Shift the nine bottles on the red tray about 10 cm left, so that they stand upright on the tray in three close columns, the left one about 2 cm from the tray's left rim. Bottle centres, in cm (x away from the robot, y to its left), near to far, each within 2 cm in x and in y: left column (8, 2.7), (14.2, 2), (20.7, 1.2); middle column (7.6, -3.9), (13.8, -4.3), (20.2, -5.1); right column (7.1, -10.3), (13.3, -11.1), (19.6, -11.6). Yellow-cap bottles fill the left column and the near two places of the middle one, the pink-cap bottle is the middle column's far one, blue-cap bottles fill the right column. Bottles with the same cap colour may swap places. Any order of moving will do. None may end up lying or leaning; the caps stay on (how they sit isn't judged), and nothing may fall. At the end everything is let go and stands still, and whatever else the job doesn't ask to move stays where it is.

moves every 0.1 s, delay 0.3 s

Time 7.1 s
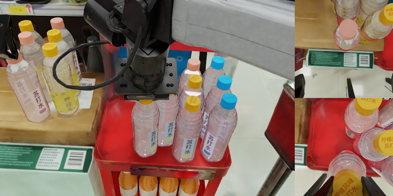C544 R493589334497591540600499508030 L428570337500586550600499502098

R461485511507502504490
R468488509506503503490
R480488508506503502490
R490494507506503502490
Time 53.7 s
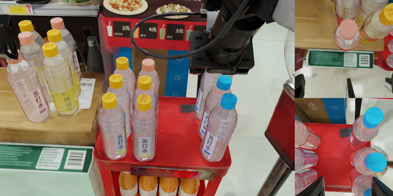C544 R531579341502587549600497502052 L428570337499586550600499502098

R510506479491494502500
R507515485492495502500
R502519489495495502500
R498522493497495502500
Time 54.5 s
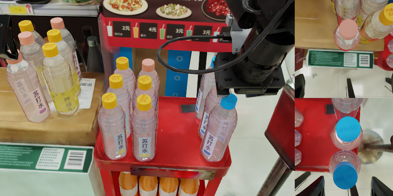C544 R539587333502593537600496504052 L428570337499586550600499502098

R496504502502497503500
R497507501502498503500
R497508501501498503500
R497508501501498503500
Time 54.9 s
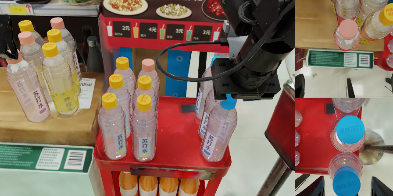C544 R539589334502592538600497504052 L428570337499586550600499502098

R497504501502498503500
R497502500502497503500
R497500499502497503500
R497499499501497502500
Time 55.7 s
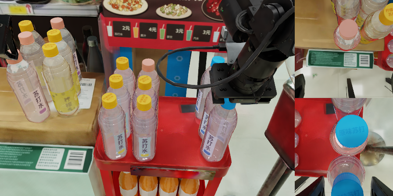C544 R539592335501592538600497504052 L428570337499586550600499502098

hold
hold
hold
hold
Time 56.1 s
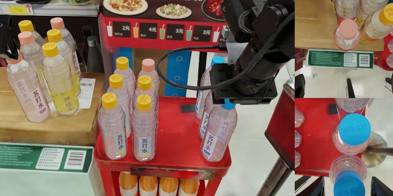C544 R538592334499592539600499506052 L428570337499586550600499502098

hold
R501500500500500500465
R501500500500500500465
R500500500500500500481
R499500500500500500488
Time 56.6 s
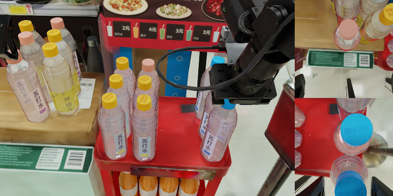C544 R538592334498592540600499506037 L428570337499586550600499502098

R499500500500500500488
R499500500500500500488
R499490504503500501490
R498480509507500501490
R491475509507500501490
R484469509508501502490
R470471510508501502490
R460475510508502502490
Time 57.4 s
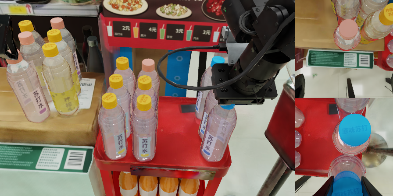C544 R539592334499592539600499506030 L428570337499586550600499502098

R467482509507503502490
R468484509506505502490
R468483509507507502490
R465480511508507501490
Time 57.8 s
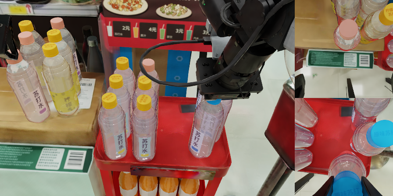C544 R527589334496592540599500511030 L428570337499586550600499502098

R463482510508506503490
R469483510508507503490
R480484511508507502490
R489489512508506502490
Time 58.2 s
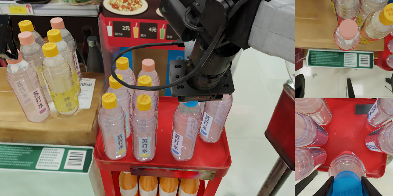C544 R516589333496592539599500511030 L428570337499586550600499502098

R496493512508505502490
R498496512508504501490
R499496511508504501490
R500495508506503500490
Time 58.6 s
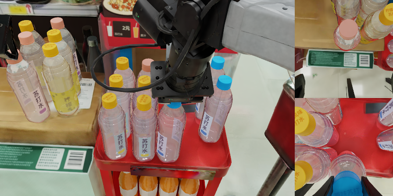C544 R511590333496592539600500508030 L428570337499586550600499502098

R501493507505503500490
R502495505503502499490
R503497503502502499490
R505499502501502498490
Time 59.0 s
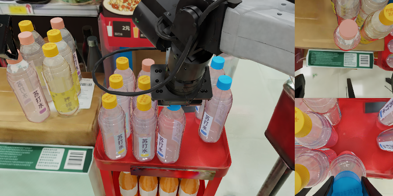C544 R511592333497592539600500507030 L428570337499586550600499502098

R504499501
R504499501
R504499501
R504499501
R504499501
R504499501
R504499501
R504499501
R503499501
R503499501
R503499501
R503500501
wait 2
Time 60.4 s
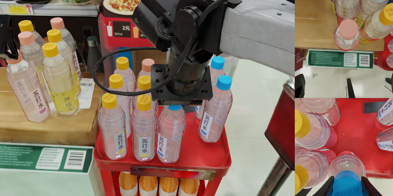C544 R511592333498592539600499506030 L428570337499586550600499502098

hold
R500500500500499500524
R500500500500499500524
R498500500499499501517
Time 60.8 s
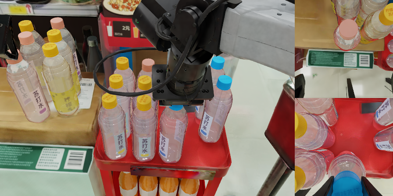C544 R512592333499592540600498506030 L428570337499586550600499502098

R496500498
R496500498
R496500498
R496486497
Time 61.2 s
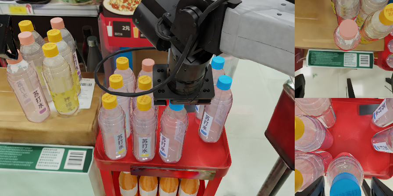C544 R513592334501591541600497505052 L428570337499586550600499502098

R496471496
R501458498
R507456499
R523473502496500498500
R536489507495500497500
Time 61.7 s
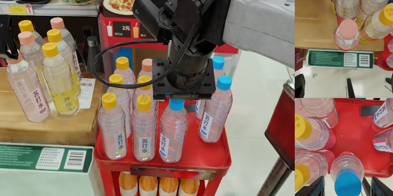C544 R511583334497591542600500506052 L428570337499586550600499502098

R540500510495500496500
R537505512496498498500
R533507514498496499500
R528508512499496500500
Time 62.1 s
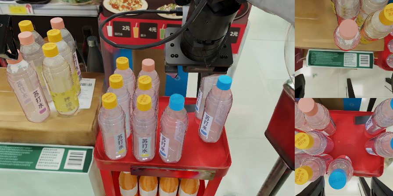C544 R518576337499591542600500503052 L428570337499586550600499502098

R527509514500496501500
R527509517501495502500
R525507517502496502500
R519506515502496502500
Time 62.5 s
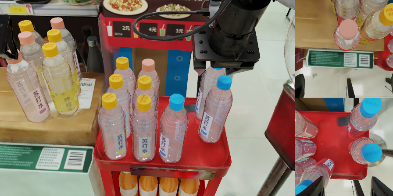C544 R532579342502593538600497503052 L428570337499586550600499502098

R506512511502495502500
R500517508502496502500
R498521506501497502500
R498515507502498502500
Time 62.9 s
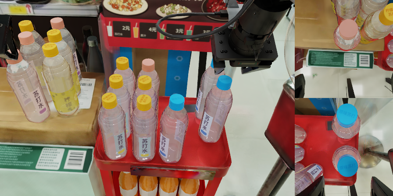C544 R540581346501592538600497504052 L428570337499586550600499502098

R498509508504499502500
R499504507504500502500
R499504505503500502500
R499504504503500502500
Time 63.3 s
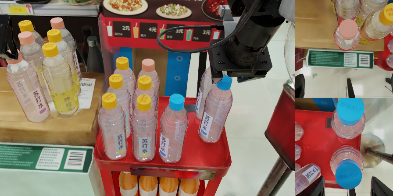C544 R540588347500593536600497506052 L428570337499586550600499502098

R499506504502500502500
R500507503
R500506504
R500504503
